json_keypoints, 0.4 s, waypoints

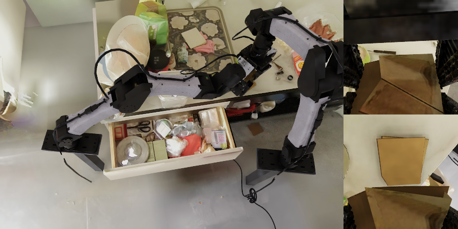R 321 -251 526, -13 3 -99, -70 -71 7, 73. L 300 -230 525, 64 -63 -44, -71 -71 -2, 73. Camera -261 19 1340, 41 2 -91, 9 -100 2
{"right": {"points": [337.2, -254.2, 645.1, 353.9, -217.9, 522.8, 288.7, -283.4, 529.6]}, "left": {"points": [223.8, -155.0, 578.3, 267.7, -263.3, 524.4, 333.3, -197.6, 526.0]}}

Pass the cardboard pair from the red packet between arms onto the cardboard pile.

{"right": {"points": [337.2, -254.0, 645.1, 361.6, -211.3, 522.3, 283.0, -290.2, 529.9]}, "left": {"points": [223.5, -154.9, 578.7, 269.2, -261.2, 524.6, 330.9, -199.5, 525.9]}}
